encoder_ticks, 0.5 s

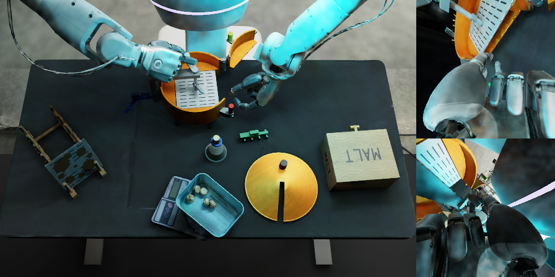R joints 104 -62 -31 120 -73 6 17, 256 -35 210, -51 50 -70, -74 -67 6, 13, tips -43 -85 196, -41 -106 196, -24 -78 97, -3 -79 92, 16 -86 82. L joints 112 -46 -59 115 14 -22 -12, 317 97 84, -16 -86 -48, 24 44 -87, 15, tips -42 85 192, -41 108 191, -24 80 99, -4 81 93, 15 86 83. Camera 988 7 1223, -43 1 -91, 2 100 0
3230,1344,1692,3412,1214,2122,2242,13,-43,-85,196,-41,-106,196,-24,-78,97,-3,-79,92,16,-86,82,3328,1520,1379,3359,2206,1797,1915,15,-42,85,192,-41,108,191,-24,80,99,-4,81,93,15,86,83

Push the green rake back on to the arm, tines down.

3237,1360,1699,3336,1220,2147,2302,7,-43,-85,196,-41,-106,196,-24,-78,97,-3,-79,92,16,-86,82,3266,1486,1302,3263,1882,1692,2264,30,-44,81,194,-43,114,193,-24,80,99,-4,81,93,15,86,83
